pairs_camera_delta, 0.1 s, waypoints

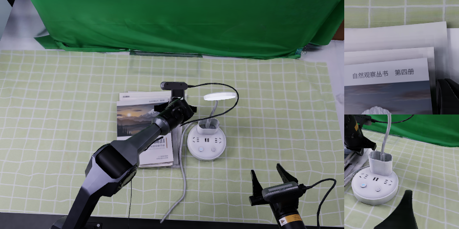R 263 160 770, -17 -72 68, 97 -24 -1, 67. L 5 -24 1014, -9 -5 99, 100 3 9, 0. Camera 949, 1 -38 -93

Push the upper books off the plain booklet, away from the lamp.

R: position x=-8 y=-14 z=-7 rotation rx=+1.0 ry=-1.0 rz=-1.4 grip=-1 | L: position x=-23 y=+11 z=+15 rotation rx=-2.8 ry=-3.1 rz=-0.7
